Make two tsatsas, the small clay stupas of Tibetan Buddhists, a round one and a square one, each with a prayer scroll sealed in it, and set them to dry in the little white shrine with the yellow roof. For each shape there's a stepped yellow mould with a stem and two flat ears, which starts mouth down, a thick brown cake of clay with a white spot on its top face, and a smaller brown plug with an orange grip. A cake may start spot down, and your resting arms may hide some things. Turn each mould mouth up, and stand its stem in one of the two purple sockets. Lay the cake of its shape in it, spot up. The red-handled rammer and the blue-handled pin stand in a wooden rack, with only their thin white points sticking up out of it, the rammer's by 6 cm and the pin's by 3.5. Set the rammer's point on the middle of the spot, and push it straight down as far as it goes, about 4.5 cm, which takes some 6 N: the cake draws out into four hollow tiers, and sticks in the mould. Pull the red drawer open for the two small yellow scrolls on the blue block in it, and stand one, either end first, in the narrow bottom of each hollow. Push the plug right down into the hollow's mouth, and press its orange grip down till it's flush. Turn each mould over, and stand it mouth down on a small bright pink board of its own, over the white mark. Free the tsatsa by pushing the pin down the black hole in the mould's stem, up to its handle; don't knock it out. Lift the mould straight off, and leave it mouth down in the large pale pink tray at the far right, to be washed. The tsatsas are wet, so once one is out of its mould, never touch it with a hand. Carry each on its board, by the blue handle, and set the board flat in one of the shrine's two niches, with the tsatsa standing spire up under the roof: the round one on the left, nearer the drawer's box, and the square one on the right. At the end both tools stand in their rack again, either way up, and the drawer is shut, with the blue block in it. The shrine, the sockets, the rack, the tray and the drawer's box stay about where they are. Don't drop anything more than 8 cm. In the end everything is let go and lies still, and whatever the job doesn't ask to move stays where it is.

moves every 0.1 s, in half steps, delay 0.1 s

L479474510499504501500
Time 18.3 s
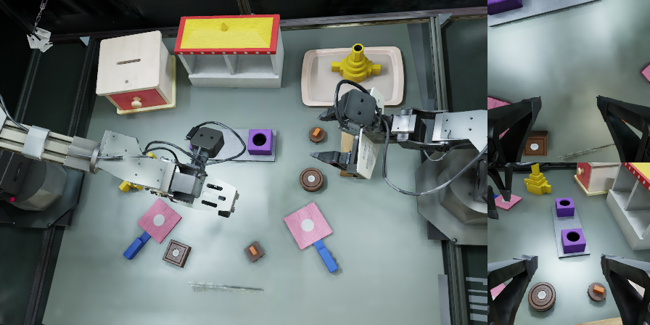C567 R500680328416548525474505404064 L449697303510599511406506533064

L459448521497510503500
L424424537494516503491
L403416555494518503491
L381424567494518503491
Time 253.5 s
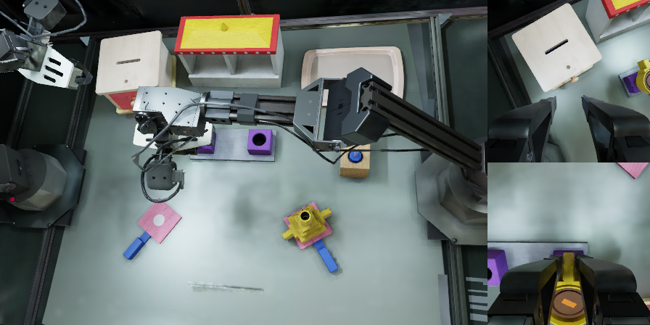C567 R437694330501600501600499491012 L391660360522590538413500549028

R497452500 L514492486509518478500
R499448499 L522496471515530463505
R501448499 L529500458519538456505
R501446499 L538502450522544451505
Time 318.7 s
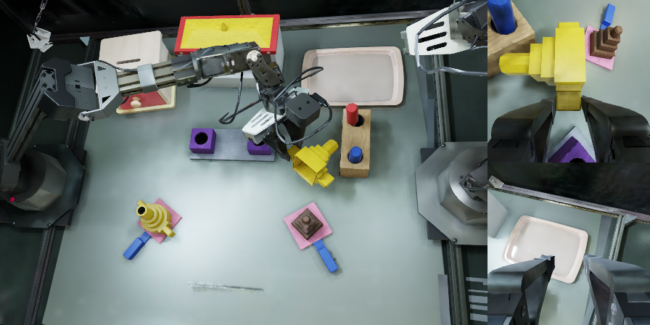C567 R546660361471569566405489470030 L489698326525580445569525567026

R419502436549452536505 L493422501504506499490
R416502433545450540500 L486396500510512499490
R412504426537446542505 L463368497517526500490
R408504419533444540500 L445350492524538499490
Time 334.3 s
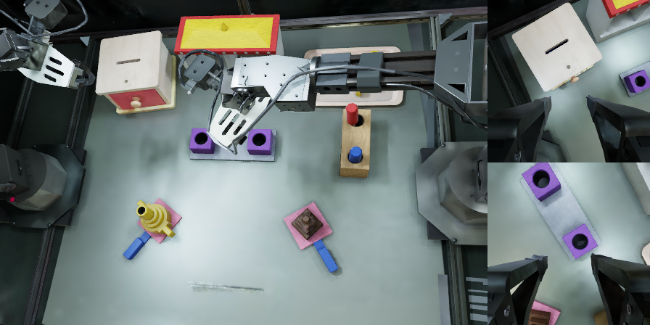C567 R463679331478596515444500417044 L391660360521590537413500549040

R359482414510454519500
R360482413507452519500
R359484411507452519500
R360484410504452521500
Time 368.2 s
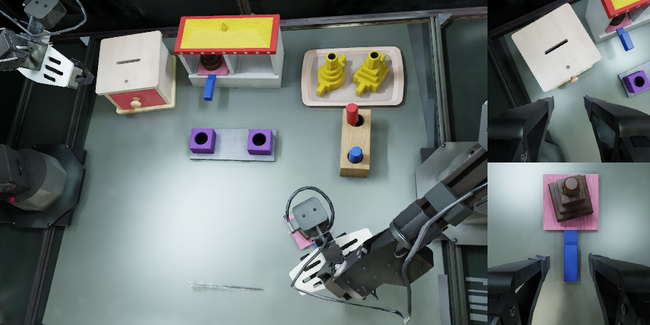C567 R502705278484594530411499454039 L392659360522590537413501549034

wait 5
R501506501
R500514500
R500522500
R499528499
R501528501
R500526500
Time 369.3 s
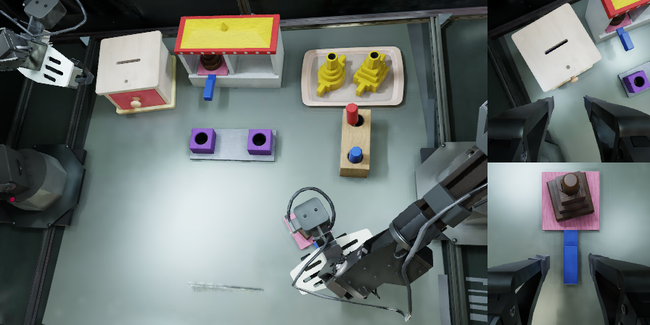C567 R502708278483594529411498455039 L392659360522590537413501549034

R500524500
R500524500
R501524501
R501524501
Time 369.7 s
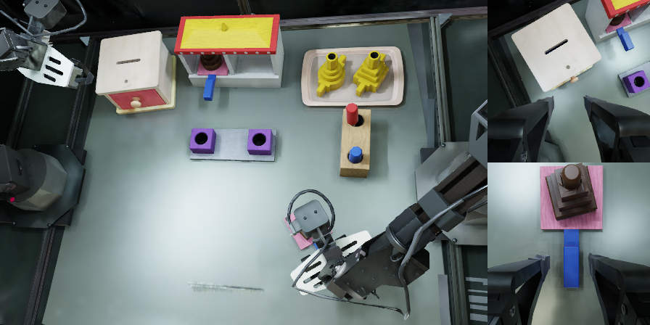C567 R502711278483594530411498454039 L392659360522590537413501549034

R501522501
R501516501
R503510503
R503508503
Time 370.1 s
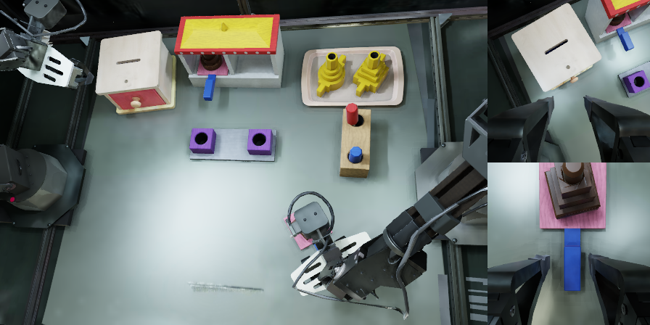C567 R501713277483594529411498454039 L392659360522590537413501549034

R503508503
R501508501
R501506501
R501504501
hold
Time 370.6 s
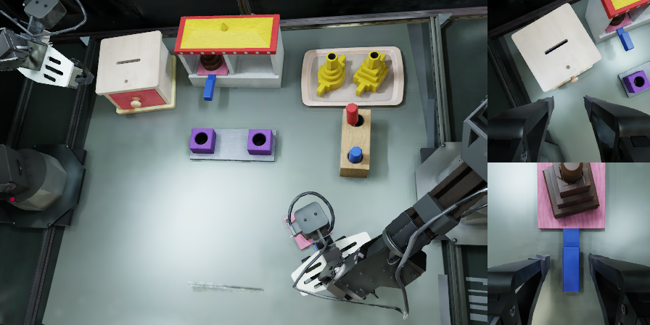C567 R502713278483594530411499454039 L392659360522590537413501549034

hold
R500502500500500500470
R501502501500500500470
R500502500501500501483
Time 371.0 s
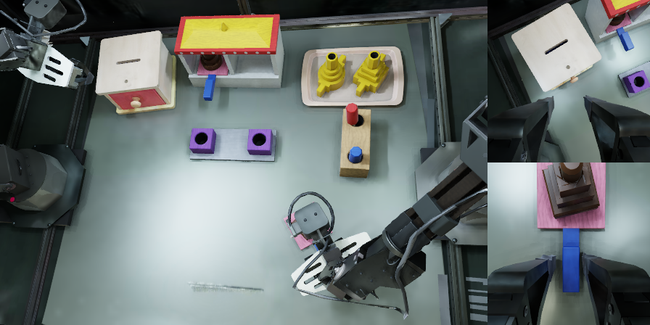C567 R502714278484594530411499454018 L392659360522590537413501549034

R500500500500500500491
R500500500500500500491
R500500500500500500491
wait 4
R494492497499500501490
R487484493497500506490
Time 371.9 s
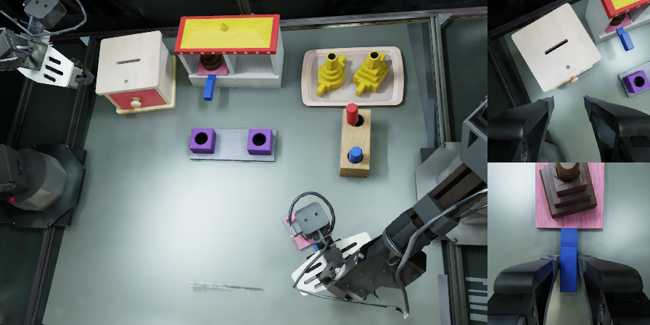C567 R502714278483594530411499455018 L392659360522590537413501549034

R486480491
R489478491
R489472491
R487468490
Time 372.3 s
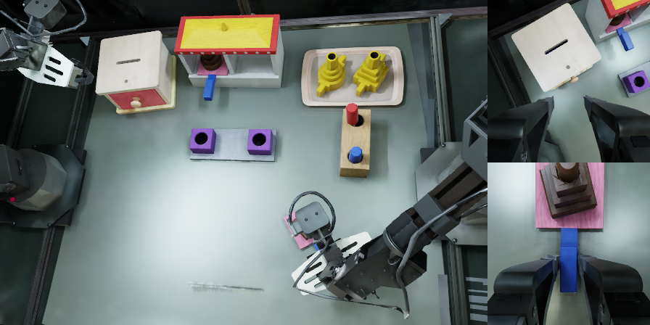C567 R502713278484594530411499455018 L392659360522590537413501549034

R487464490
R487462490
R489462491497498503490
R493464493
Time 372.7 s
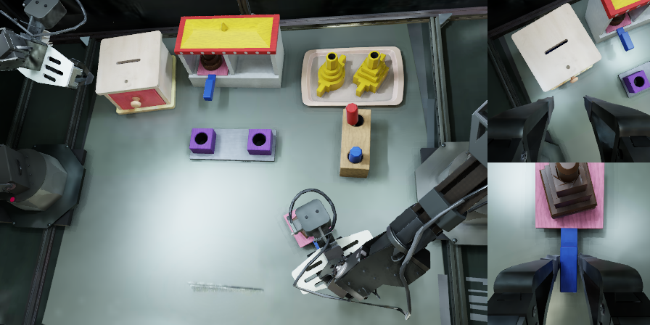C567 R502709278484594530411499455018 L392659360522590537413501549034

R496464496499500501490
R494464497
R480456517500506503490
R464448538499512504490
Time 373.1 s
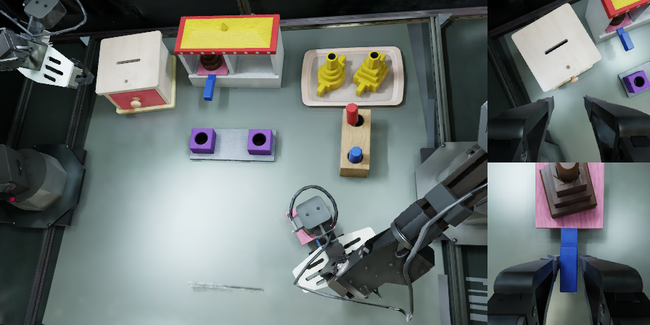C567 R503705279486594532411501455018 L392659360522590537413501549034

R449448563497518506490
R442450578497522506490
R441454585497522506490
R440458588497522506490
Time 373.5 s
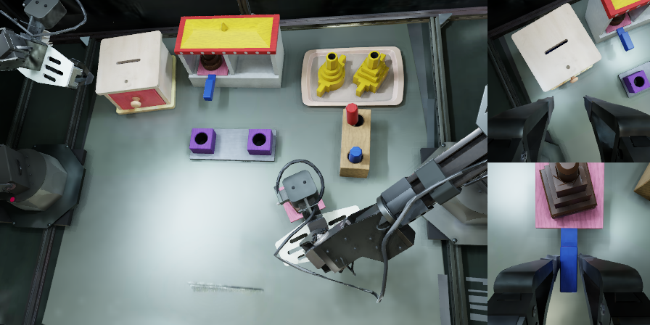C567 R496700292490594533406502466018 L392660360522590537413501549034

R439462589498522507490
R438466591498522507490
R439472592499522504490
R438472594499522504490
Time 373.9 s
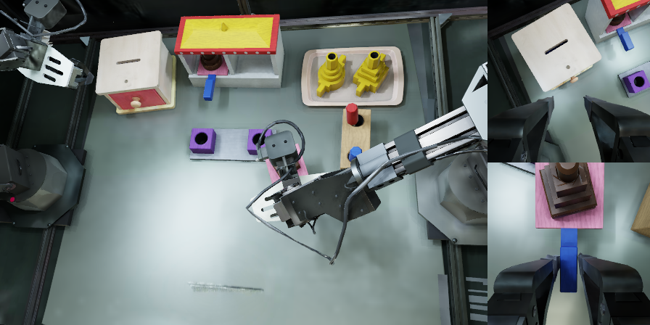C567 R488696308494594534402501478018 L392659360522590537413501549034

R439474595500520506490
R439476595500522506490
R439478595500522506490
R439478595500522506490
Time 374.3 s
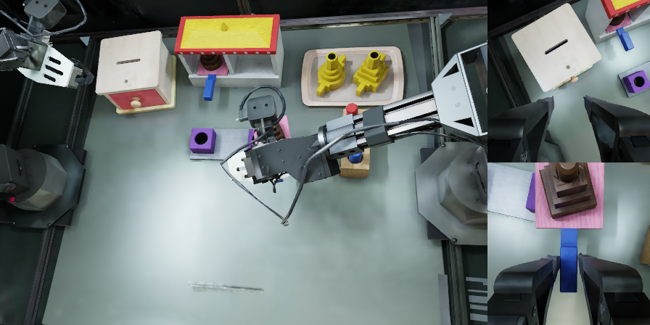C567 R479694324498594534400501491018 L392659360522590537413501549034

R439480598500522506490
R439482598501522504490
R439488598503526506490
R440494597501528507490
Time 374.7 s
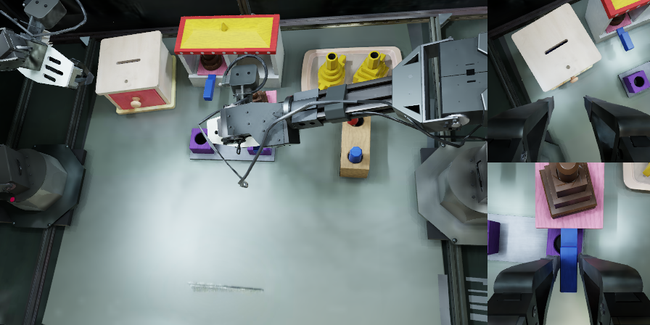C567 R470695340504594534400502506018 L392660360522590537413501549034

R458516566501518507490
R475536535501510507490
R481520512501504507490
R486500505503500506490
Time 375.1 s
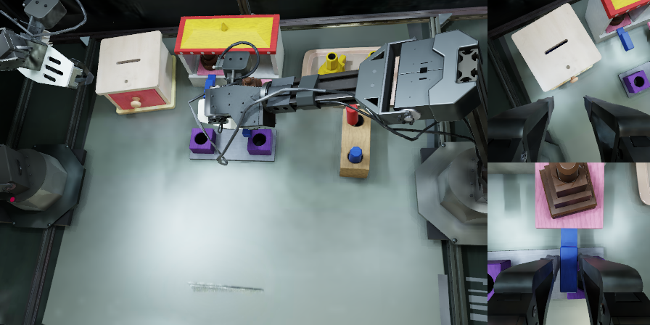C567 R466701348505594533401501514018 L392659360522590537413501549034

R493490504
R493486504
R494486506
R491486503
R493486504
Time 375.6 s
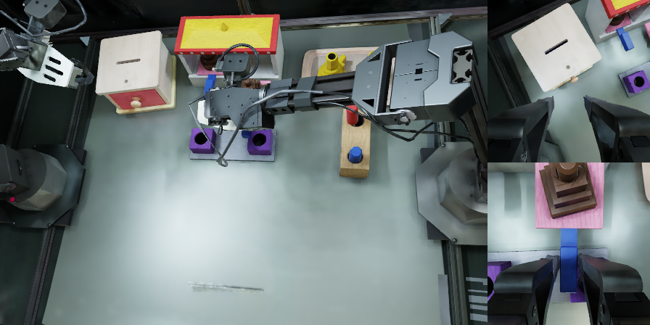C567 R466701348505594534401501514018 L392659360522590537413501549034

R494488503
R493488501
R494490500
R494488500
R494490500
R496492501
R497494500
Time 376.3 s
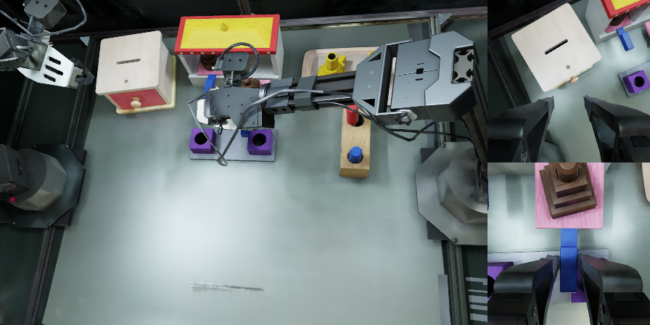C567 R465701349505594534401500514018 L392659360522590537413501549034

hold
hold
hold
hold
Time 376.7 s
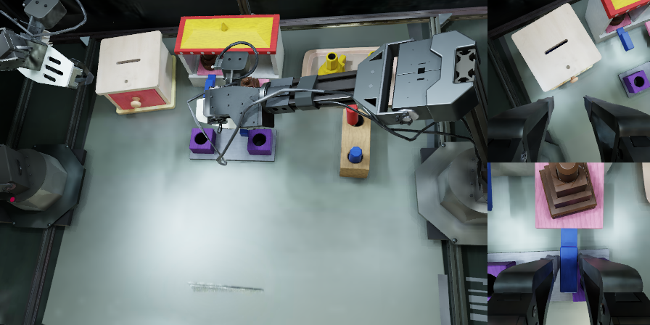C567 R465700349504594534401499514018 L392660360522590537413501549034

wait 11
R501500516
R504500530501498501490
R505498545
R509500558
R510500562
R507500562
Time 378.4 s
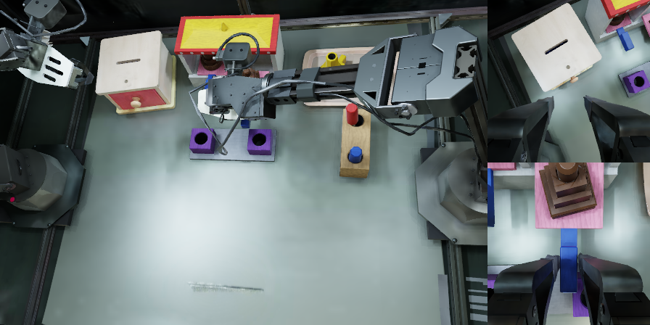C567 R466700356503594535401498513018 L392660360522590537413501549034

R506504558
R506508552
R505510543
R502514534
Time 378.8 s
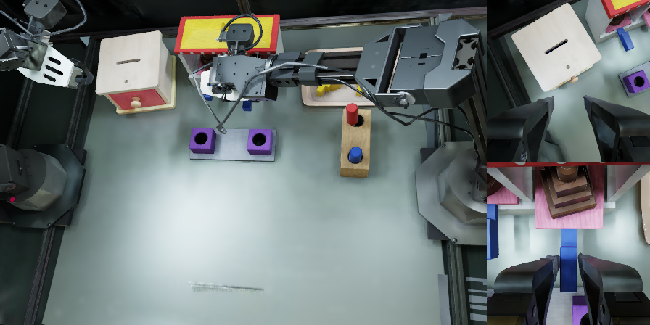C567 R467698365502593536401497513018 L392660360522590537413501549034

R502516528
R502518526
R502518523
R501516521
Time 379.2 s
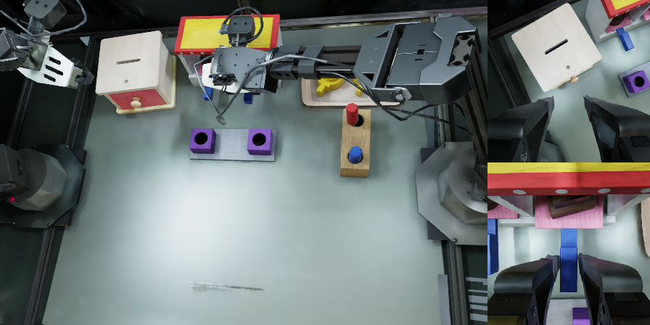C567 R468699368502593536401497513018 L392660360522590537413501549034

R500520514
R501526513
R501526510
R501522510
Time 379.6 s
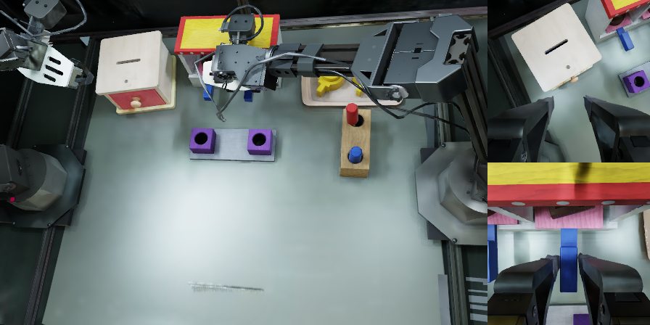C567 R467700370502593536401497513018 L392660360522590537413501549034

R503518509
R504518507
R503516506
R504516507
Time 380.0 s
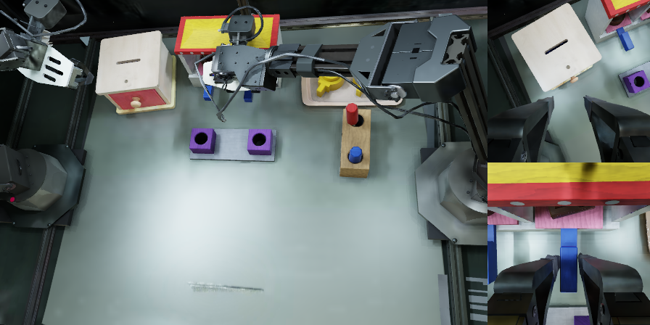C567 R467701370502594535401497513018 L392660360522590537413501549034

R503510506
R500506503
hold
hold
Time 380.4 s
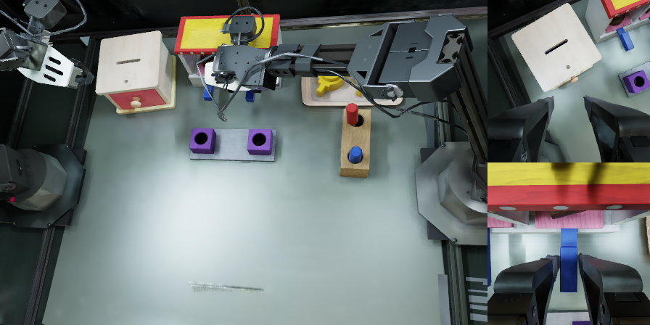C567 R468702371503594535401498513018 L392660360522590537413501549034

hold
R500500500499500499517
R500500500500500500517
R500500500500500500513
hold
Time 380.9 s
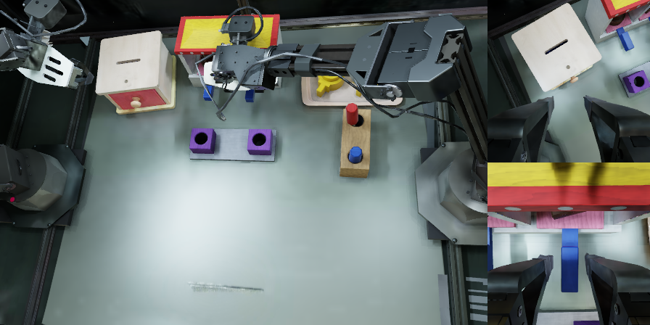C567 R467702371503594535401498513033 L392660360522590537413501549034

hold
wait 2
R502476490
R500450480
R499420470500496500500
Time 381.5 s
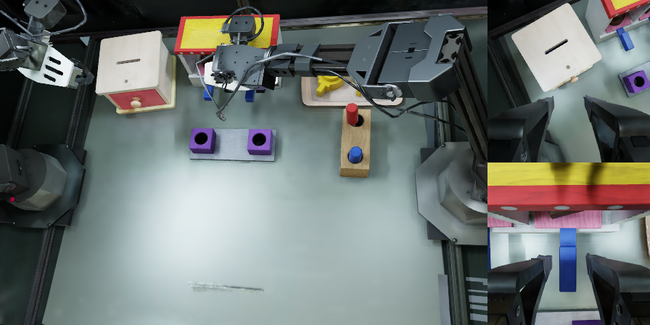C567 R469701370505594534401500514034 L392660360522590537413501549034

R495398463503492503500
R519388442504474504500
R542386426504456504500
R569398408504444504500
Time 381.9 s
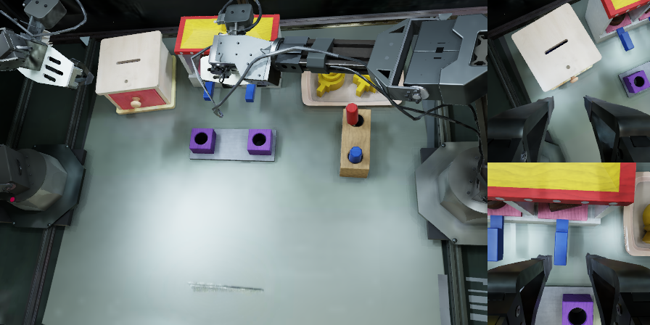C567 R472684363500593536400500500034 L392660360522590537413501549034

R584416397503440503500
R592436388504438501500
R595448386504436501500
R598460383504434501500
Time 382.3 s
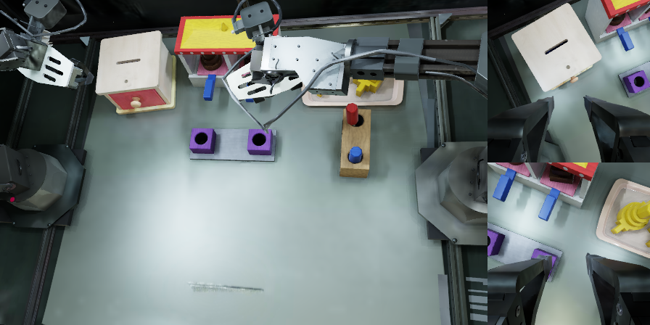C567 R488669345485592536407499463034 L392660360522590537413501549034

R600468384504432501500
R601476383504428501500
R600484381503428500500
R581494405501438499500
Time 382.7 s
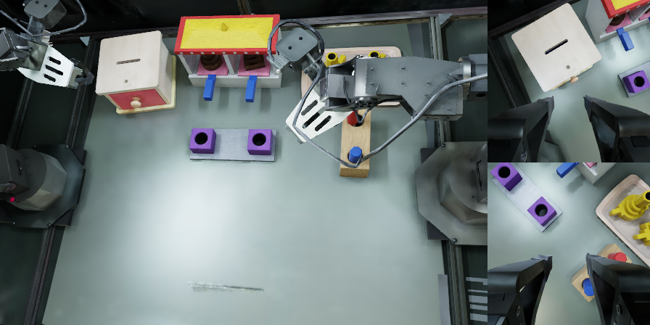C567 R505662326468590529431499427034 L392660360522590537413501549034

R561504427501446499500
R533512460500468497500
R515516478499486496500
R504516490499496496500
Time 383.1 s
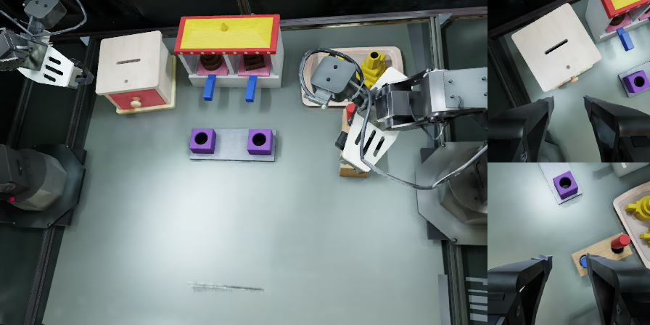C567 R513660318461589522449498414034 L392660360522590537413501549034

R502514493499498496500
R500516494500498494500
R500516494499498493500
R500512494
